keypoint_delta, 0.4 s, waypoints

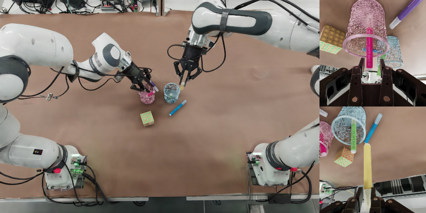R 103 782 407, -24 71 -66, 95 3 -32, 15. L -59 911 443, 62 71 -34, 48 0 88, 32. Camera 1038, -1 94 35, 100 1 0

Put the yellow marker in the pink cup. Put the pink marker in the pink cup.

R443476501518500493489498503 L482450508519501533480500463
